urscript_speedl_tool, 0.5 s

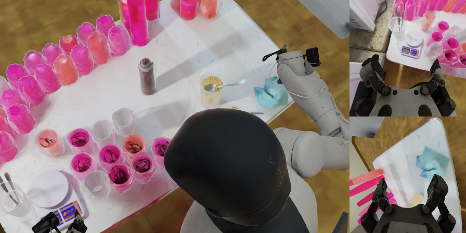R 410 1408 940, 11 81 57, 20 54 -81, 111. L -341 1302 304, -56 58 59, 71 -2 70, 121. Camera 1573, 0 89 46, 100 0 0

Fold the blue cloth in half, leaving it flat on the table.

speedl(in_tool([-0.014, 0.015, 0.121, -0.28, -0.01, -0.10]), a=5) # right
rq_move(133) # right
speedl(in_tool([0.000, 0.000, 0.000, 0.00, 0.00, 0.00]), a=5) # left
rq_move(0) # left
